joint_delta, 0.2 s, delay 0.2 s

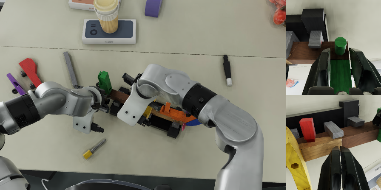R joints -92 -26 88 28 -2 -14 51, 323 46 73, 11 33 -94, 30 89 35, 0. L joints -70 67 -71 -10 62 -39 -41, 319 135 55, 48 -12 -87, 25 97 1, 23. Camera 62 -18 683, 41 6 -91, 14 -99 0

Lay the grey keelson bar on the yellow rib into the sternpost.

R468446476442541504546500 L481592533379385519409499
